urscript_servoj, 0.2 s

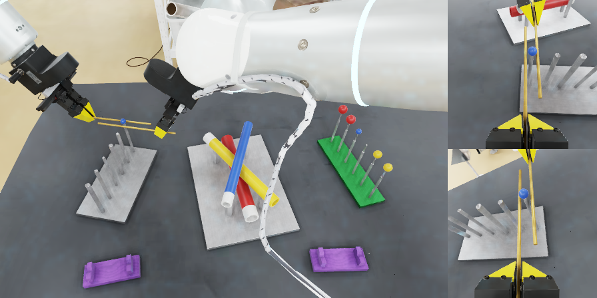R joints 32 -73 -4 67 -2 36 -37, 665 153 102, -15 54 -83, 93 -20 -30, 3. L joints 19 -43 -10 66 25 13 102, 718 328 104, -10 -50 -86, -98 20 0, 4. Camera 183 23 592, 66 -1 -75, -2 -100 -1
servoj([0.5545, -1.2813, -0.0673, 1.1667, -0.0372, 0.6320, -0.6482]) # right
rq_move(245) # right
servoj([0.3231, -0.7476, -0.1812, 1.1496, 0.4318, 0.2225, 1.7732]) # left
rq_move(244) # left

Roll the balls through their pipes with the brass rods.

servoj([0.5517, -1.2829, -0.0676, 1.1603, -0.0386, 0.6272, -0.6514]) # right
rq_move(255) # right
servoj([0.3230, -0.7400, -0.1795, 1.1589, 0.4346, 0.2246, 1.7714]) # left
rq_move(255) # left
